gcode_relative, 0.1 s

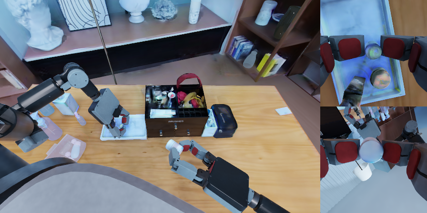R 295 103 265, 16 99 0, -84 14 52, 5. L 371 403 30, 8 -33 -94, -97 -24 0, 0. Base. Head 27 52. Camera 73 36 790, 55 28 -79, 45 -90 -1

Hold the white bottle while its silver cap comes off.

T1 G91 G1 X0.0 Y0.0 Z0.0 A0.0 B0.0 C0.0 S0.0
T2 G91 G1 X0.3 Y1.3 Z-4.2
